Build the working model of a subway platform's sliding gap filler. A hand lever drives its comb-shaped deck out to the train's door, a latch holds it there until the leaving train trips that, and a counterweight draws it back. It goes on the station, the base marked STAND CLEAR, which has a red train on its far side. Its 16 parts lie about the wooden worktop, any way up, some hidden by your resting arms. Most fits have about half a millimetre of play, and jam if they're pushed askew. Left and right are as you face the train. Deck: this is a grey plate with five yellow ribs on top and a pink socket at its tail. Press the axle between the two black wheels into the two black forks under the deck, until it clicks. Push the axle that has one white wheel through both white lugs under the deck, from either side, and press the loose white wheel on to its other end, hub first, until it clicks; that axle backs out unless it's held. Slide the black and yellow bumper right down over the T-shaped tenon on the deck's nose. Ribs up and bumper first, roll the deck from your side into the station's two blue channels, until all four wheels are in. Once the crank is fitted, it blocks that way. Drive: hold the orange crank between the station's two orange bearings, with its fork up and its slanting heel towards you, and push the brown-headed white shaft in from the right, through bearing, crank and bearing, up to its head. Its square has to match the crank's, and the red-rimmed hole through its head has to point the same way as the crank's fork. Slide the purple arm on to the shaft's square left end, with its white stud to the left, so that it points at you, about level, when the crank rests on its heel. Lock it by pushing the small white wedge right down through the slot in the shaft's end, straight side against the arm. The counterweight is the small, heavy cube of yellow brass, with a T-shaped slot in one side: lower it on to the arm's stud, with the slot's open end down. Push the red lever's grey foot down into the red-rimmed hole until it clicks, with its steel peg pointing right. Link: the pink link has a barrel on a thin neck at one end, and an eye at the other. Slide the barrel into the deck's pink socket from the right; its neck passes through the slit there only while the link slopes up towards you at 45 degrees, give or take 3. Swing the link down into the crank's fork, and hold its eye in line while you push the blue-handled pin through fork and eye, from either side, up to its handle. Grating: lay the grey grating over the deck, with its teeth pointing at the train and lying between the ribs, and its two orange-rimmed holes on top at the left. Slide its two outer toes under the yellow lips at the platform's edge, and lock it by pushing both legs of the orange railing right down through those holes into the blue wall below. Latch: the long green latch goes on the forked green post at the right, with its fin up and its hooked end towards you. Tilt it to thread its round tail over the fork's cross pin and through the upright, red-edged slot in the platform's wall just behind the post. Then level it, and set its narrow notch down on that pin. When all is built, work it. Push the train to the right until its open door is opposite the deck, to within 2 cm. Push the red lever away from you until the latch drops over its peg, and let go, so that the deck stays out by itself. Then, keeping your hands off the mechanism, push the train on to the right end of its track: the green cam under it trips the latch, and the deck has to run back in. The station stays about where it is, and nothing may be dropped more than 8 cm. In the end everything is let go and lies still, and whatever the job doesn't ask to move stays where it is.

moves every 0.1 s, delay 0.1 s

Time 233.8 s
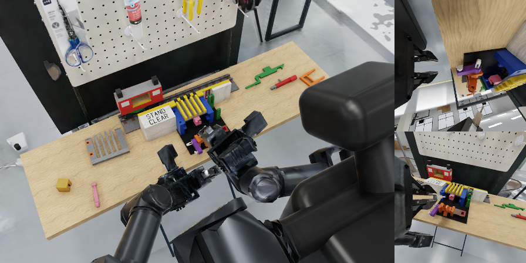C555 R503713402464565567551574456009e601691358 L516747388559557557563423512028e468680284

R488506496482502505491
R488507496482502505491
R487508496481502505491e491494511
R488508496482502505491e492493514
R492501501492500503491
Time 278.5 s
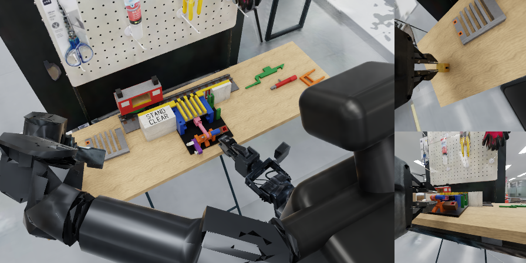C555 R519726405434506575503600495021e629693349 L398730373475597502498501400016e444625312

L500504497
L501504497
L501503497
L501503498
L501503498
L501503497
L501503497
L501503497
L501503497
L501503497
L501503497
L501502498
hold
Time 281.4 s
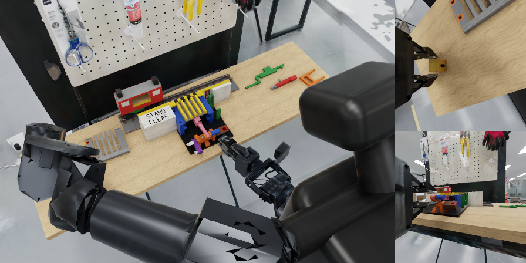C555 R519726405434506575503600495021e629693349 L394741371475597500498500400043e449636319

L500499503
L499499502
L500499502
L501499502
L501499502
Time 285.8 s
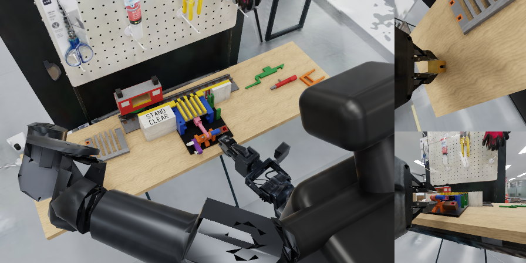C555 R519726404433505574503600495021e630693349 L394741372474597501497500400030e448635319

R514514481502492495500 L506483501500498500490
R517519474504489492500 L514480503
R513515482503492494500 L513485505500499500490
R507514484502493495500 L519488505500497500490
R502514481503491495500 L527490505500495500490
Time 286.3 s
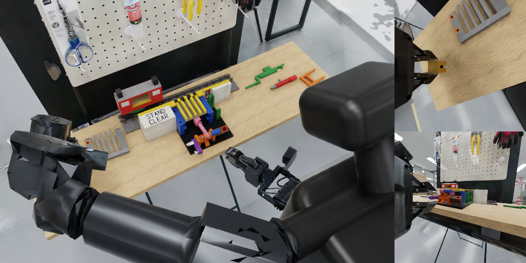C555 R524732396424508565511599501021e637691351 L399734374474597500501500400030e446628315

R502518479503490493500 L533490508501497499490
R496517482503490493500 L533490509501497499490
R488516483503490494500 L534490508500496499490
R485515485504491494500e492502502 L536491510500496500490
R490508491502494497500e495502499 L523494507e500500499
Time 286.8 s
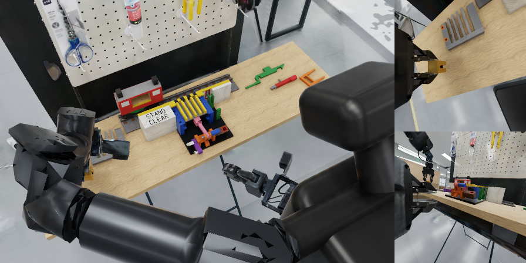C555 R521740385415514551521597509021e638690354 L415730376474597497509500400030e445622314

R486509492501495497500 L524495507500498499490e500502499
R478512490503493495500 L529496505500495499490
R471512487503491495500 L538497508500496499490
R482506493502494497500 L524498506
R480506495502495498500 L524498506500498499490
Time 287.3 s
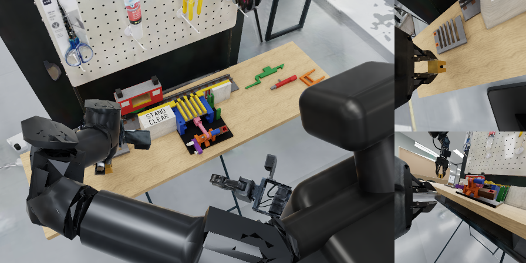C555 R511745380411519541527595516021e631692355 L429727380475597496516500401030e445621316

R473510492502494496500 L530497505500495500490
R466509490503493496500 L539497509500496500490
R478504495502495498500 L525499506
R480504497502496498500 L524499505499499499490
R476508496502496497500 L530499505499496499490
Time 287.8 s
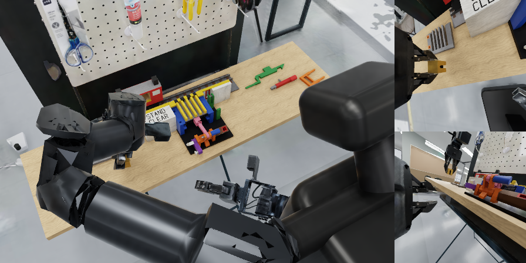C555 R500750377408523533531593522021e621693357 L442726383474597495522501403030e448621321

R469506494502495497500 L539499509500496499490
R480503496501496499500 L525500506
R488501499 L524500505500498500490
R491504499500498499500 L529500506500496500490
R488502497501498498500 L540501509500497499490e512514517
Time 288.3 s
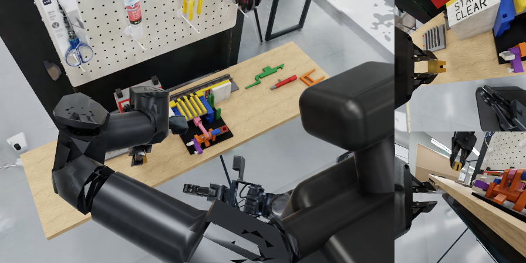C555 R490752375407525528532591525021e612692357 L455725386475596493530500405030e452623328

R492501499 L525501505e507511509
R497500499 L526503504500498499490
L530502505499495500490
L539502509500496499490
L524502506
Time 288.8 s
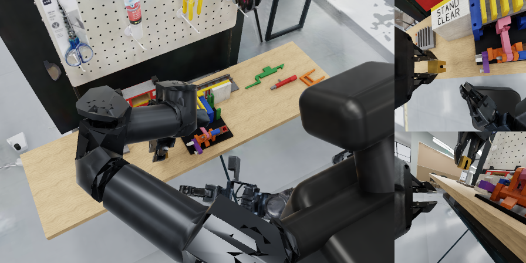C555 R488753374407526527533591526021e609692357 L471725390475596491536500407030e458628336

L524503505500498499490
L527504505499496500490
L532504507500497499490
L523504505500497499490
L518505503
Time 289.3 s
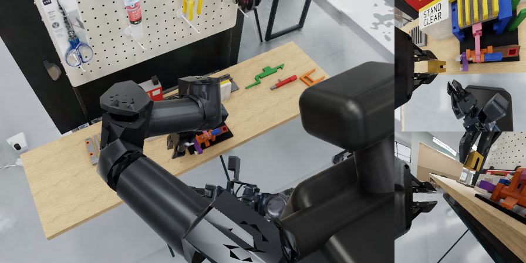C555 R488753374407526527533591526021e609692357 L484726393476597490541500409030e466633342

L515506502500498500490
L513506501
L510505501499498499490
L508504501
L507504501
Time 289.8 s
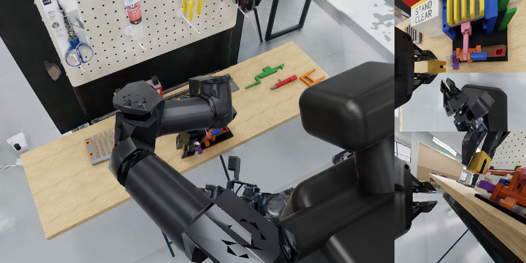C555 R488753374407526527533591526021e609692357 L490728394477597489544500410030e471637345

L506503500
L504505500
L503506500
L502506499500499500490e504499503
L501503500e503497503
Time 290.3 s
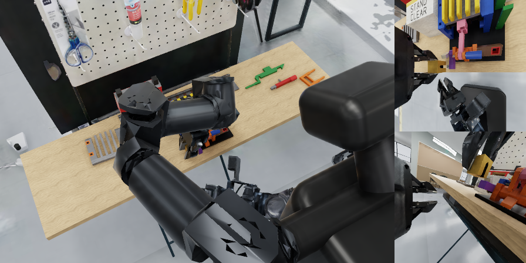C555 R488753374407526527533591526021e609692357 L492730394477597488545499410030e473638346

L499499502
hold
hold
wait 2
L501501501
L502502501
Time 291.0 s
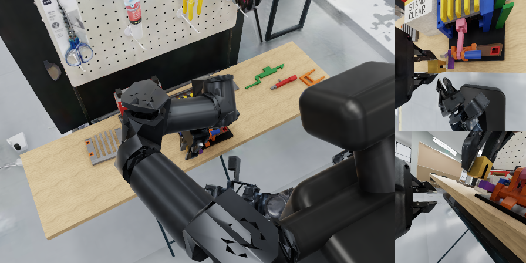C555 R488753374407526527533591526021e609692357 L492731394477597488545500411030e474638347

L503503500
L502504499
L501503499
hold
hold
